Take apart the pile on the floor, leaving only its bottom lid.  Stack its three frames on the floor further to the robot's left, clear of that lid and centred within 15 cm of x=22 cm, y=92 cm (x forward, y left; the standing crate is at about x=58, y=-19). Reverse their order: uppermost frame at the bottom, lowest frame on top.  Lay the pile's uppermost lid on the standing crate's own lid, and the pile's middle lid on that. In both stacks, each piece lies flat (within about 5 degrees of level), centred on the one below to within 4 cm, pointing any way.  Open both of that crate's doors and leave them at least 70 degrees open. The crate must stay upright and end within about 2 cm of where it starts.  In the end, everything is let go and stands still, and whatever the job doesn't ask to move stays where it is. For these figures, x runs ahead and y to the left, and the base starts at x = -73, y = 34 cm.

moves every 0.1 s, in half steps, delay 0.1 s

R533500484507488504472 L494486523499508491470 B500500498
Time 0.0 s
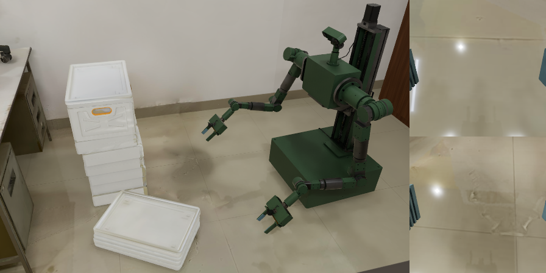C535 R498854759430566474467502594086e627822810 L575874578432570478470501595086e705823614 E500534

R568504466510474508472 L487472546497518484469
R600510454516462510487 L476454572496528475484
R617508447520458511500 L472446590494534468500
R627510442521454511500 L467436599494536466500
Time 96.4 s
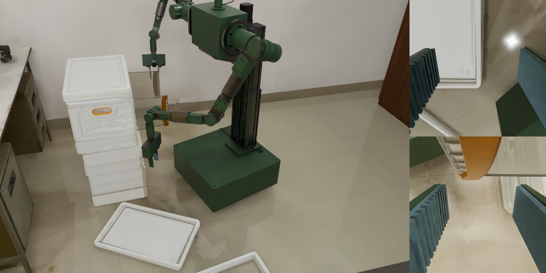C535 R412770814503591458401496485045e433633881 L429817641501600500529500596055e508732620 E491549

R492488560514500502500e489456484
R495494531506500501500e488474488
R502500512
hold
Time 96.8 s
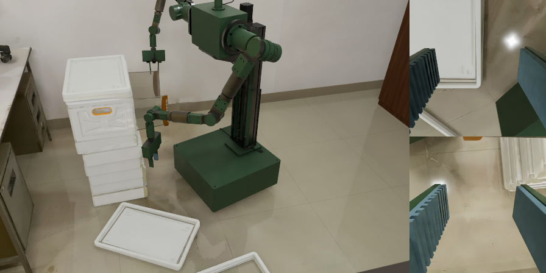C535 R411768825502594465401496484045e432625878 L429817641501600500529500596055e508732620 E491549

hold
hold
R500514500e498512499 L500514500e503514499
R500528500e498526499 L500528500e503528499
R500536500e498534499 L500536500e503536499
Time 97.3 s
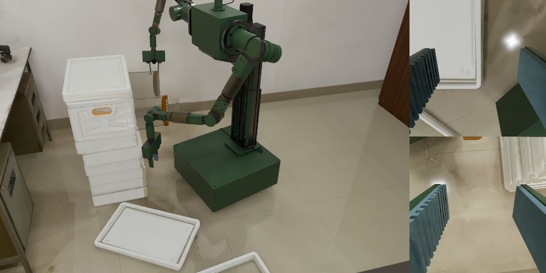C535 R411770825502594465401496485045e432626878 L429819641501600500529500596055e508734620 E491549

R500536500e500534500 L500536500e503536499
R500536500e500536500 L500536500e503536499
R500536500e500536500 L500536500e503536499
R500536500e500536500 L500536500e503536499
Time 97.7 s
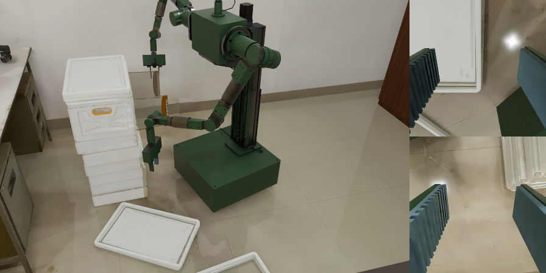C535 R411777825502594465401496485045e431633878 L429826641501600500529500596055e508741620 E491549

R500536500e500536500 L500536500e503536499
R500536500e500536500 L500536500e503536499
R500536500e500536500 L498536499e503536499
R500536500e500536500 L500536500e502536501
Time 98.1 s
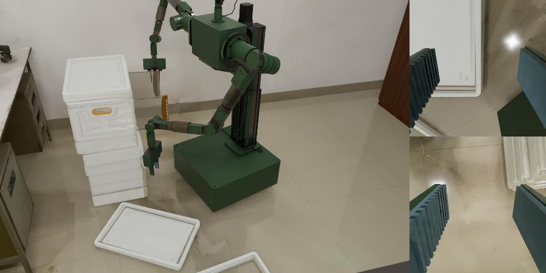C535 R411784825502594465401496485045e431640878 L429833641501600500529500596055e508748620 E491549

R500536500e500536500 L500536500e503536499
R500536500e500536500 L500536500e503536499
R500536500e500536500 L500538500e503536499
R500536500e500536500 L500536500e503536499
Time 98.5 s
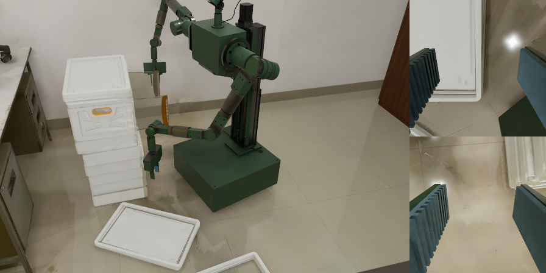C535 R411791825502594465401496485045e431647878 L429840641501600500529500596055e508755620 E491549

R500536500e500536500 L500536500e503536499
R500536500e500536500 L500536500e502536501
R500536500e500536500 L500536500e502536501
R500536500e500536500 L500536500e503536499
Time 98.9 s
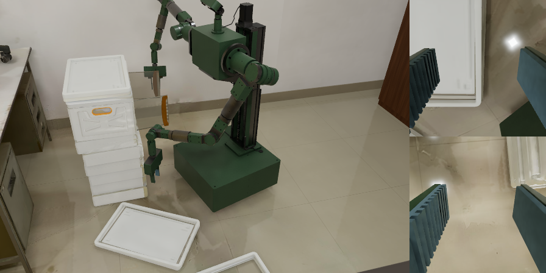C535 R411798825502594465401496485045e431654878 L429847641501600500529500596055e508762620 E491549

R500536500e500536500 L500538500e503536499
R500536500e500536500 L500538500e503536499
R500536500e500536500 L500536500e503536499
R500536500e500536500 L500536500e503536499
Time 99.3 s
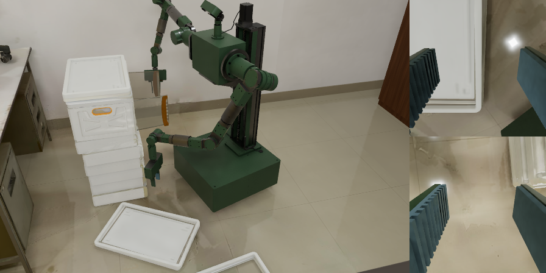C535 R411805825502594465401496485045e431661878 L429854641501600500529500596055e508769620 E491549

R500536500e500536500 L500536500e503536499
R500536500e500536500 L500536500e503536499
R500536500e500536500 L500536500e502534501
R500536500e500536500 L500536500e504536502
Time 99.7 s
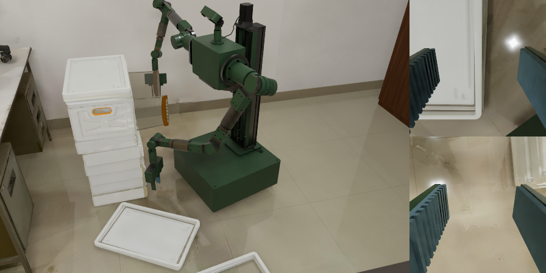C535 R411812825502594465401496485045e431668878 L429861641501600500528500596055e508776620 E491549

R500536500e500536500 L500536500e503536499
R500536500e500536500 L500538500e503536499
R500536500e500536500 L500536500e503536499
R500536500e500536500 L500536500e503536499
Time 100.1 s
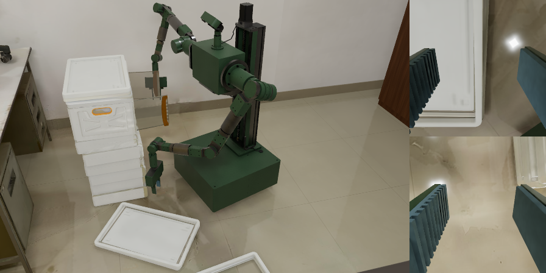C535 R411819825502594465401496485045e431675878 L429868641501600500529500596055e508783620 E491549

R500536500e500536500 L501538498e503536499
R500536500e500536500 L500536500e503536499
R500536500e500536500 L500536500e503536499
R500536500e500536500 L500536500e504536502
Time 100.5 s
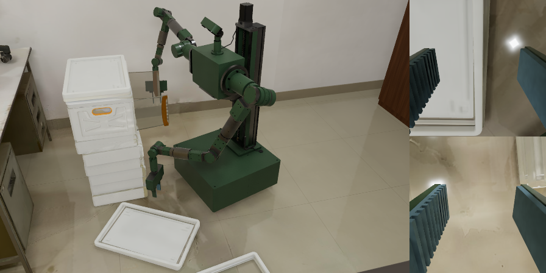C535 R411826825502594465401496485045e431682878 L429875641501600500529500596055e508790620 E491549

R500536500e500536500 L500536500e502536501
R500536500e500536500 L502536501e503536499
R500536500e500536500 L502538501e503536499
R500536500e500536500 L500538500e503534499
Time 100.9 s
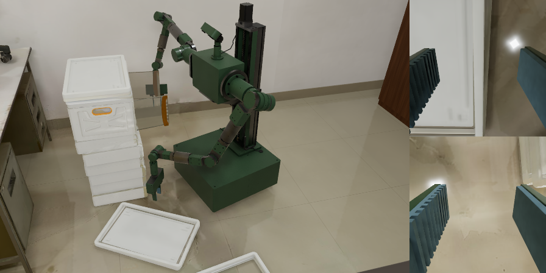C535 R411833825502594465401496485045e431689878 L428881641500600500528500596055e508797620 E491549

R500536500e500536500 L500536500e502536501
R500536500e500536500 L500536500e503536499
R500536500e500536500 L500536500e503536499
R500536500e500536500 L500536500e503536499
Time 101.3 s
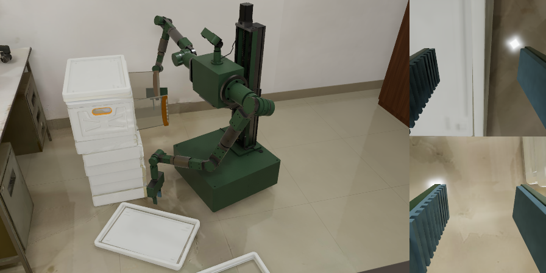C535 R411840825502594465401496485045e431696878 L428889641501600500528500596055e508804620 E491549

R500536500e500536500 L500536500e503536499
R500524500e500524500 L500524500e503524499
R500512500e500512500 L500512500e503512499
R500506500e500506500 L500506500e503506499
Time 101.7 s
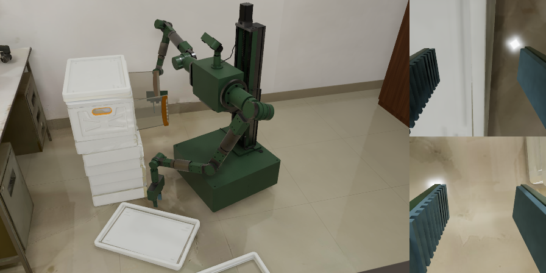C535 R411845825502594465401496485045e431702878 L428894641501600500528500596055e508809620 E491549

R500506500e500506500 L500506500e503508499
R500506500e500506500 L500508500e503510499
R500506500e501504498 L500506500e503512497
R500506500e500506500 L500508500e503510499
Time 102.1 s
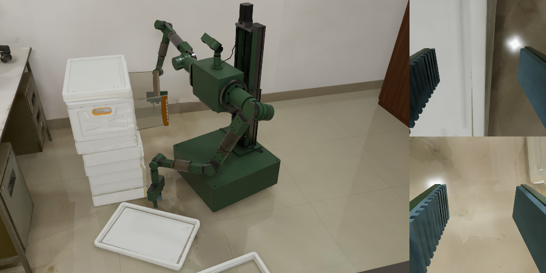C535 R411846825502594465401496485045e431703878 L428895641501600500528500596055e508810620 E491549

R500504500e500504500 L500506500e503508499
R500506500e500506500 L500506500e503508499
R500506500e500506500 L500506500e503512497
R500506500e501506498 L500506500e503512497
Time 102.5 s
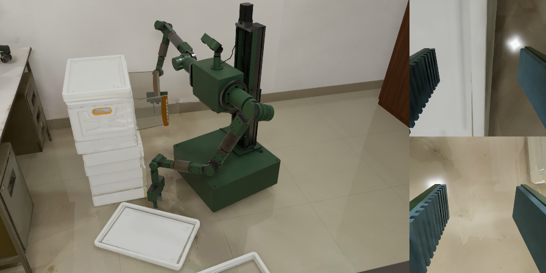C535 R411847825502594465401496485045e431704878 L428896641501600500528500596055e508810621 E491549

R498506499e500506500 L500508500e503510497
R500506500e500506500 L500506500e503506499
R500506500e500506500 L500506500e503508499
R500506500e500506500 L500506500e503510497
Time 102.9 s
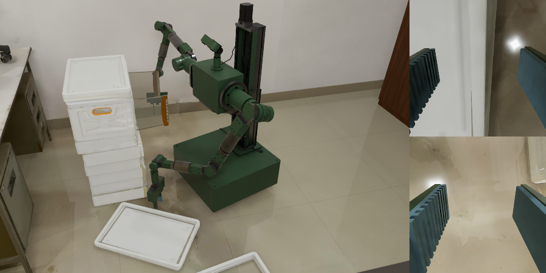C535 R411848825502594465401496485045e431705878 L428897641501600500528500596055e508812621 E491549

R500506500e501504498 L500506500e503512497
R500506500e500506500 L500506500e503510499
Re502502501 Le503504499
Re500502500 Le503504497
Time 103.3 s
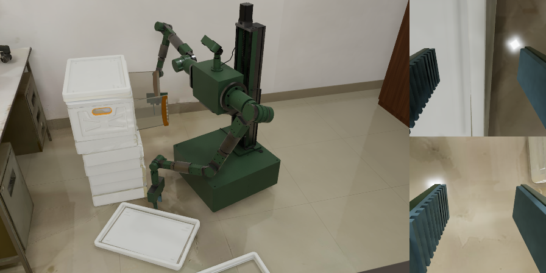C535 R411849825502594465401496485045e431705878 L428898641500600500529500596055e508813621 E491549

Re500500500 Le503504497
Re500500500 Le503504499
Re500500500 Le503504499
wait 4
L501522498
L501542498
L500554500
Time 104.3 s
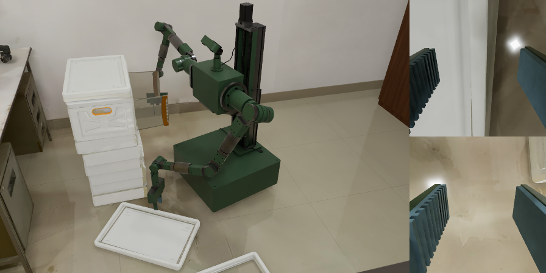C535 R411849825502594465401496485045e431705878 L429901640501600500528500596055e507812621 E491549

L499560502502502501500
L500554500
L500548500
L499526502499500502460
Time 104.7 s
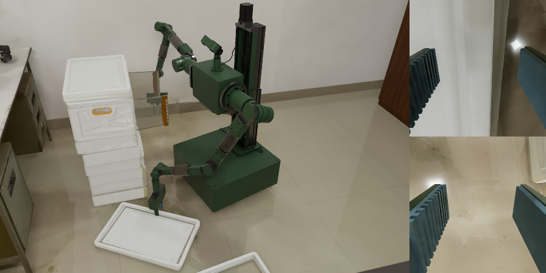C535 R411849825502594465401496485045e431705878 L429913640500600500529500596055e506811623 E491549

L499506502499500502460
L500502500500500500460
L500502500500500500479
L500500500500500500482
